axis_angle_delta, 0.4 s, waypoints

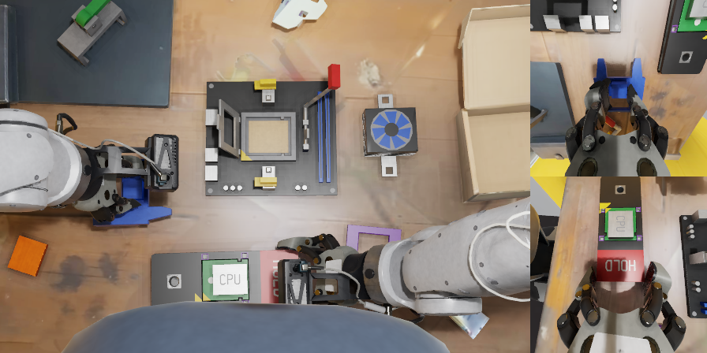R 218 -34 19, -7 77 -63, 100 9 0, 87. L 325 187 62, 4 -35 -94, -100 -9 -1, 27. Camera 197 -6 1036, 16 1 -99, 6 -100 0

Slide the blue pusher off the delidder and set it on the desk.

right position: 0.2 -0.1 -0.1; rotation: -0.62 -0.34 -0.71 0.4; gripper: 4.7
left position: 0.7 0.2 -2.3; rotation: 0.34 0.90 -0.28 0.5; gripper: 0.0
